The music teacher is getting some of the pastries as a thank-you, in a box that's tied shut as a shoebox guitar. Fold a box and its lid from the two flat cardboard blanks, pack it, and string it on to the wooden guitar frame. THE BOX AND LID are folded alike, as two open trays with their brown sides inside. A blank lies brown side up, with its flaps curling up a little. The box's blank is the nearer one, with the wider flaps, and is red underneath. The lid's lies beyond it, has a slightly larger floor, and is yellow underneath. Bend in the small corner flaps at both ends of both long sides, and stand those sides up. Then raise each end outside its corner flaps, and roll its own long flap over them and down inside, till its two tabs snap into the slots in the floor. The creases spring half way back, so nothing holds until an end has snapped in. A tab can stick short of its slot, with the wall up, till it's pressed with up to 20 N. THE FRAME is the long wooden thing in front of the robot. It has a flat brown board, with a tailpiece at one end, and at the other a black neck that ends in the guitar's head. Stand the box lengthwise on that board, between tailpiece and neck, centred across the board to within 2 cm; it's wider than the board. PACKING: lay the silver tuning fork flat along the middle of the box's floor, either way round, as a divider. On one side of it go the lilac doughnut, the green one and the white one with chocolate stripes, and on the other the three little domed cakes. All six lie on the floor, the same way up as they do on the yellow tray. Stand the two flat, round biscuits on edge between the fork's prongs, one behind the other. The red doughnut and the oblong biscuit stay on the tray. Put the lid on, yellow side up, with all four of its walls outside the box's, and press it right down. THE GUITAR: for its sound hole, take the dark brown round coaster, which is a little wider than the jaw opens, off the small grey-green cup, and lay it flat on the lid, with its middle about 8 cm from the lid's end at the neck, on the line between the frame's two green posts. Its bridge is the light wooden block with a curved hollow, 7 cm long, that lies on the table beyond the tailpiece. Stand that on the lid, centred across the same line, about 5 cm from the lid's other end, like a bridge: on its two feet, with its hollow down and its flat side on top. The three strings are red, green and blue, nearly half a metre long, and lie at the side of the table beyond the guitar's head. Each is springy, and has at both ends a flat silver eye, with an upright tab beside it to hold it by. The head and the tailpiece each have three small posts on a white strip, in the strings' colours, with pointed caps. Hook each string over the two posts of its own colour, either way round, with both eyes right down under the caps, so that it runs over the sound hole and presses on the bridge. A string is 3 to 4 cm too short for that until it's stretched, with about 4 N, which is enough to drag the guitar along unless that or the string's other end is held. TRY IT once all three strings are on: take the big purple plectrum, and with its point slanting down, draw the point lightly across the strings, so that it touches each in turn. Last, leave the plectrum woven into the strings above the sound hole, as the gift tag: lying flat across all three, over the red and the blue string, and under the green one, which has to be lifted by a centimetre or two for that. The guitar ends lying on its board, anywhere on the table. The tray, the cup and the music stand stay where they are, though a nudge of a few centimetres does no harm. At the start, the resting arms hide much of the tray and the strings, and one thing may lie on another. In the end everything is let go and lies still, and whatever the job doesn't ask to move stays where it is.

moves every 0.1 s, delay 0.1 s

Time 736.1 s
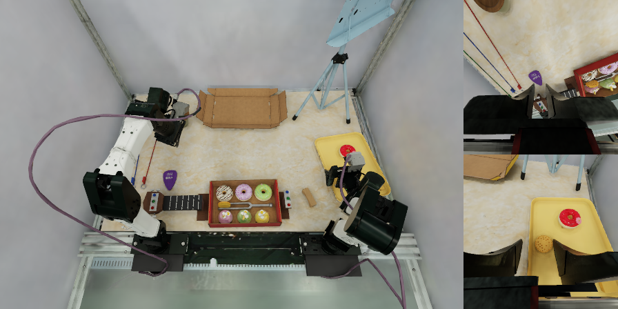C560 R594727363488531594599499513069 L438696373516593534591499459024

R515502502495529502500
R514507499493529503500
R515510496492530504500
R516510495492530503500
R516507495495530501500
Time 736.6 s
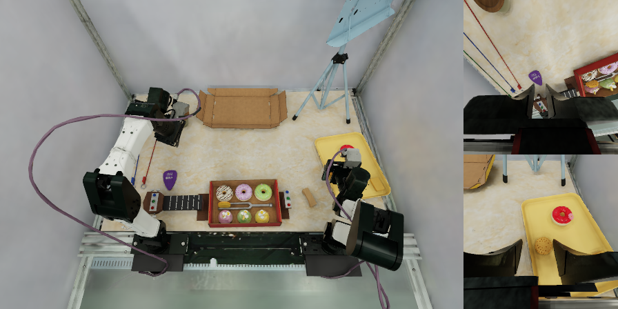C560 R595726365510535593599499490069 L438696373516593534591499459024

R517504496498530500500
R517501498502530499496
R518500498505530498500
R518497499509531497500
R518492500512531497500
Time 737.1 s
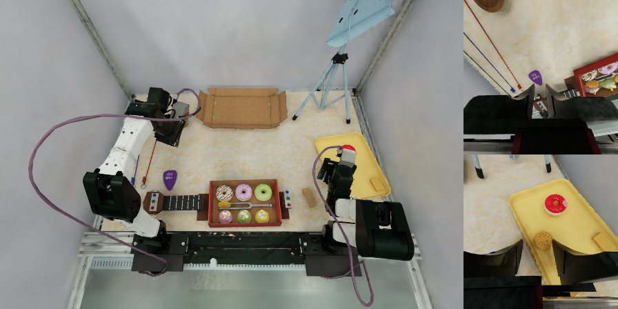C560 R595731364532540586594497466066 L438696373516593534591499459024

R518488500512533497500
R517485500512534498500
R517484501511536498500
R517485503509537498500
R516491500506536499500
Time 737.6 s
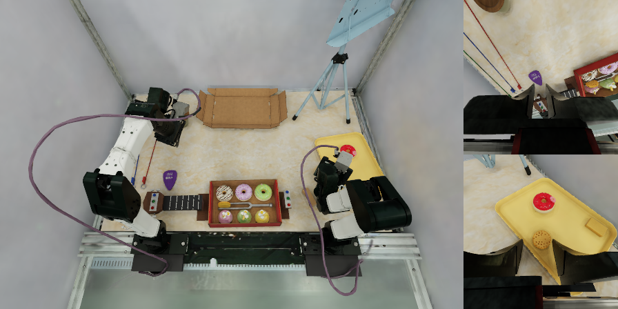C560 R596731364556534576581497441066 L438696373516593534591499459024

R515496494503534498500
R514500490501531497495
R513501488499528496495
R511500488499525496500
R510498488499523495500
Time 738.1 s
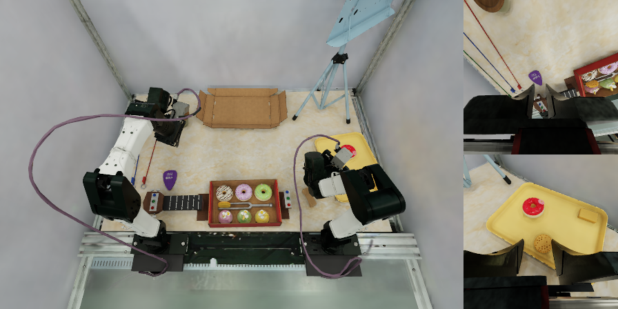C560 R598730366575533557560501420061 L438696373516593534591499459024

R509497488499521494500
R509497487499519493500
R509496487499518493500
R509494487499517492500
R509492489499516492500
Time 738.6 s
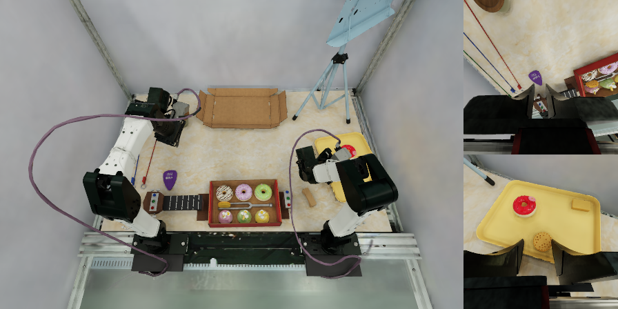C560 R598732366583536542544502410061 L438696373516593534591499459024

R508490489499514491500
R508489489498514490500
R508490489498513490500
R507491490498513491500
R506491489498512491500
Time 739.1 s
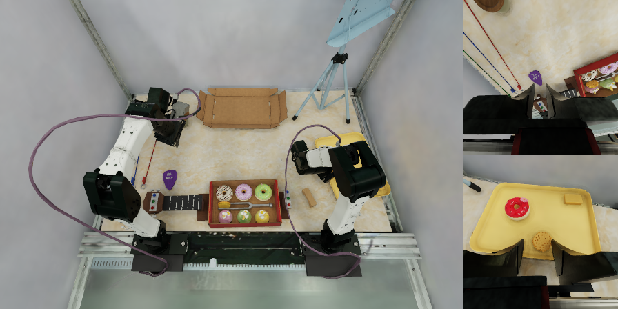C560 R599733365590536525526502404061 L438696373516593534591499459024

R505496490497508492500
R505500490497504493500
R504503491497501494500
R503503492496500495500
R502506492495500495500
